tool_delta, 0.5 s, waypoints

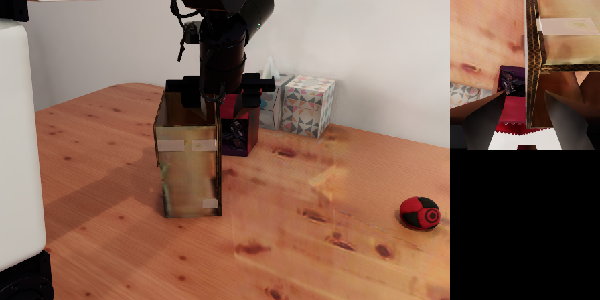R -8 233 562, -4 85 53, -100 -1 -5, 47. Camera 394, 0 47 88, 100 0 0

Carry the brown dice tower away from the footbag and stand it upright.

R502497511502501501454
